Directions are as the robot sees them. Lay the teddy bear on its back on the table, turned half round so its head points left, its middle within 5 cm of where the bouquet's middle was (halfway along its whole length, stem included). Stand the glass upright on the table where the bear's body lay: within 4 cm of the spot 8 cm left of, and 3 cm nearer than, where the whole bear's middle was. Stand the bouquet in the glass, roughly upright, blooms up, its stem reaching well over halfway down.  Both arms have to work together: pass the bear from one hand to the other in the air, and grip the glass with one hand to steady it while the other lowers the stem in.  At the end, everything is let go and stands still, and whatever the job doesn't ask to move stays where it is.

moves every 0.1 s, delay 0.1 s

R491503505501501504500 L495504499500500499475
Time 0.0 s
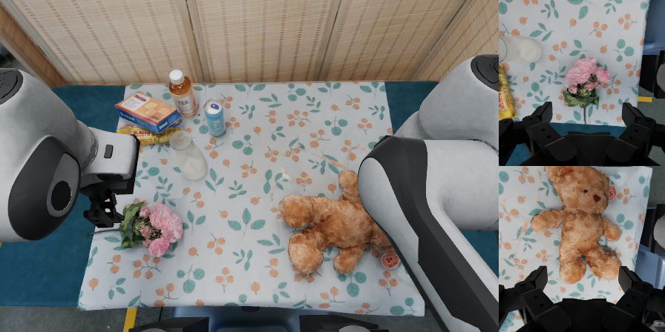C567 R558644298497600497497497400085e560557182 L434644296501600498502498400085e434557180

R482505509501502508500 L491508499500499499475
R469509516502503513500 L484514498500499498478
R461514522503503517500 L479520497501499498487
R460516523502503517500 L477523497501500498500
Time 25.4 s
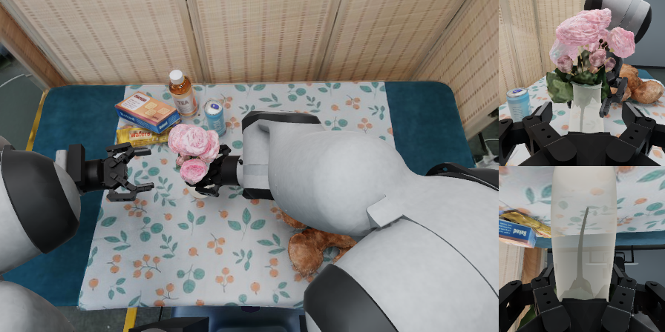C567 R456686329412542520478500403061e534563254 L437671324597515520520500402085e428566263

R511495497500500500524 L493487498491492507500
R521491494500500499518 L490481498487489509500
R535490490499500499509 L492479498487488509500
R545488488 L495478497488488508500
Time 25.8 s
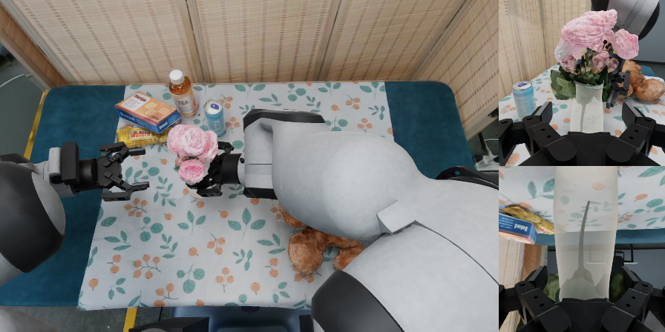C567 R458683329411542520478501402085e536562252 L434669324594523523525496403085e428562257

R550486486 L497480497488489507500
R540489487 L499485497490491505500
R540489486499498500500 L499486497490491505500
R540491486500495499500 L499488497490490505500
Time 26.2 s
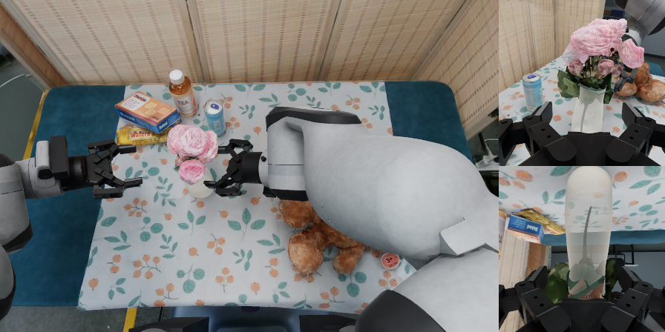C567 R470678327412543521477502403085e543557246 L431663324590532529533490406085e425555242

R545491487501493499500 L498487498489490506500
R537493490500494500500 L499488498491491504500
R539496493502490498500 L499484498490490505500
R541500494503485495500 L499482498488489506500
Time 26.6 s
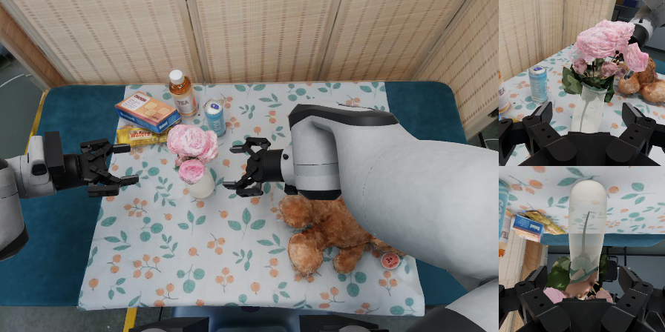C567 R482674325412545517484505401085e549554242 L430660323586540532541485410085e422552230

R533503496503486495500 L501485499490490506500
R537504499504484495500 L504480500489488506500
R538505502505482494500 L504478499488487507500
R543506504507478492500 L505476499486485509500
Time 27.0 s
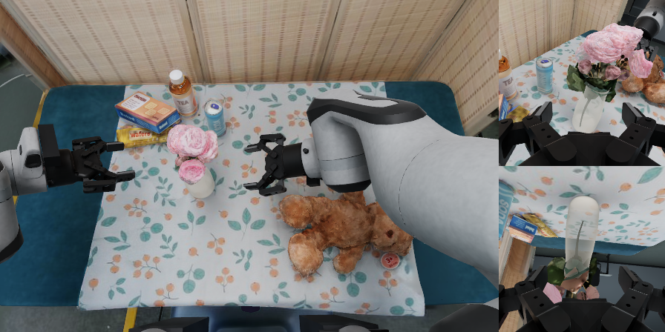C567 R493673324413550506499510401085e553553240 L428656323580550534549480415085e419551216

R547506506508476492500 L506473498485484509500
R549507507508475492500 L507472498485484509500
R549509507508475491500 L507473498485483509500
R549512508508474491500 L507476498485483510500
